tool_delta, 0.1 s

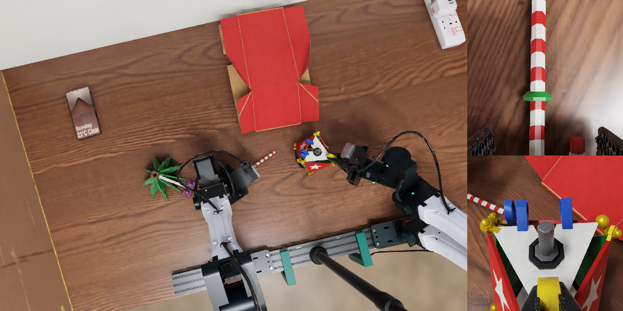R 277 929 114, -79 49 37, 43 0 90, 10. L 11 1020 55, 38 89 26, 56 1 -83, 57. Camera 1043, 0 99 13, 100 0 0

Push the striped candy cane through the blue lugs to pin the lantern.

R500500500500500500490 L491504504500496499501
